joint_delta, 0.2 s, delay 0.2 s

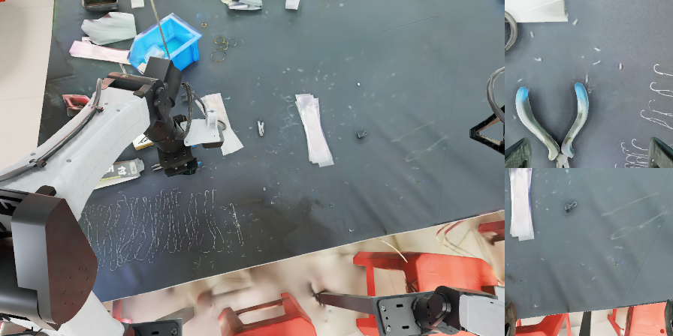R joints -12 77 98 -84 -7 -10, 274 -347 312, 46 3 -89, 0 -100 -3, 98. L joints -15 112 89 -60 10 63, 374 182 89, 5 -19 -98, -98 -20 -2, 74. Camera 93 88 655, 39 -8 -92, -9 -99 5

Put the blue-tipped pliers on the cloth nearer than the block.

L495506508490498498501
